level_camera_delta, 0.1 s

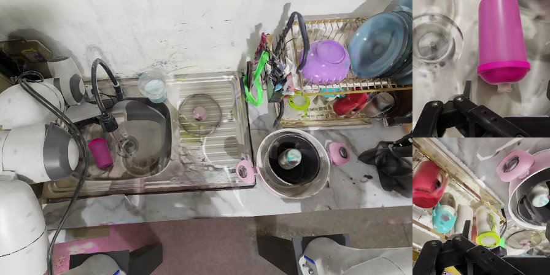R 510 663 227, -34 90 27, -63 0 -78, 87. L -484 1018 338, 3 87 -50, -89 -20 -41, 88. Camera 1101, 0 95 31, 100 0 0

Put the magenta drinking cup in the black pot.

R500500500500500500501 L499507502499501500501
